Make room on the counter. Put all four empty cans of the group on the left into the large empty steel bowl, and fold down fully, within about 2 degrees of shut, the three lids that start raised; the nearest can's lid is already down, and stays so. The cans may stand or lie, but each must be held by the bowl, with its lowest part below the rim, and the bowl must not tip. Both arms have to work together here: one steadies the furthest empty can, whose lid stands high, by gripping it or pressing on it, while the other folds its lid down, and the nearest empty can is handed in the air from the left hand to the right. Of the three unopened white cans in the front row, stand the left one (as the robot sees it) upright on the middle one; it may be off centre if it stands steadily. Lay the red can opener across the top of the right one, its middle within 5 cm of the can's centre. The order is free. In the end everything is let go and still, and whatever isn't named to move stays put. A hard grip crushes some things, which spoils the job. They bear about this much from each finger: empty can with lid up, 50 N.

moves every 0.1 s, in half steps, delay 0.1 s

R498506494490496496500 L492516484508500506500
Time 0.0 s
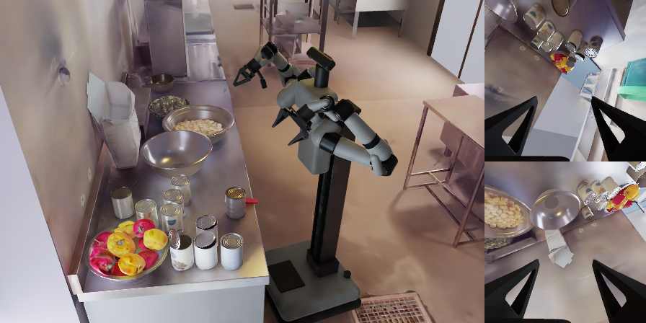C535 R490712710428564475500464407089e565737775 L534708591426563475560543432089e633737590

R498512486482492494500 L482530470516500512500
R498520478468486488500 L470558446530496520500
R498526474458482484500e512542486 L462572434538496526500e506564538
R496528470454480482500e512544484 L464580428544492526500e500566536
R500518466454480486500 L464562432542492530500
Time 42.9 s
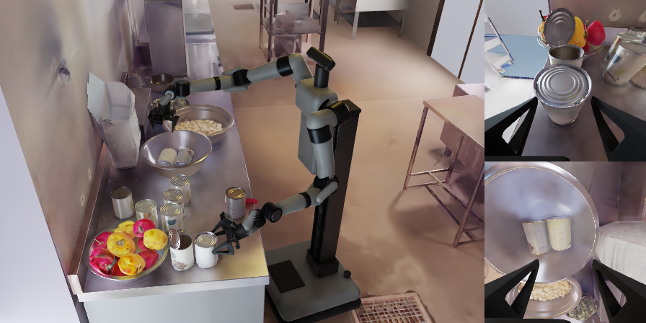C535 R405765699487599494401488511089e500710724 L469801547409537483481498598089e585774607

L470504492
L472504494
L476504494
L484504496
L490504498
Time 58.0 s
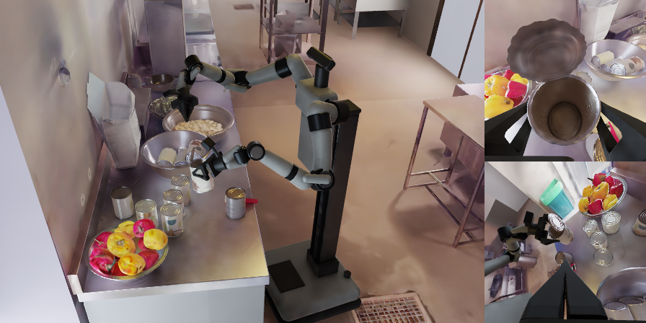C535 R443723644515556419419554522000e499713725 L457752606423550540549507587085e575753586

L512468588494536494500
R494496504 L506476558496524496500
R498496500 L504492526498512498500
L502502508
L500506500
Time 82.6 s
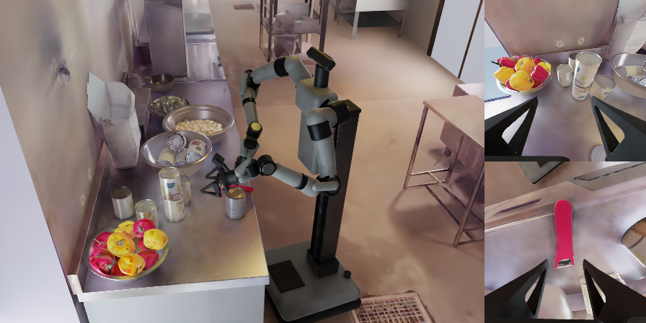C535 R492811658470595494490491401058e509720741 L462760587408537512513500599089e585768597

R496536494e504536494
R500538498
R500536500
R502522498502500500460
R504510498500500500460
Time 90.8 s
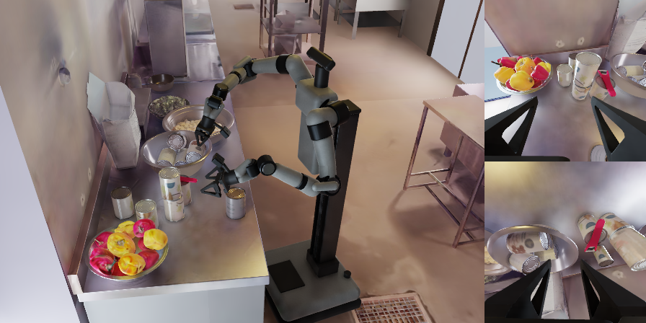C535 R453761663468595498479491403049e509706747 L462760587408537512513500599089e585768597

hold
hold
hold
hold
hold
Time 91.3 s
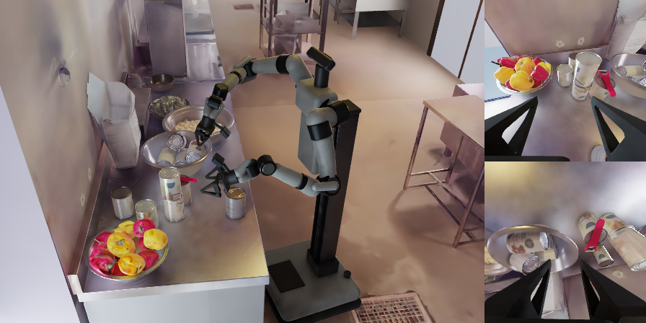C535 R453761663468595498479491403049e509706747 L462760587408537512513500599089e585768597

done
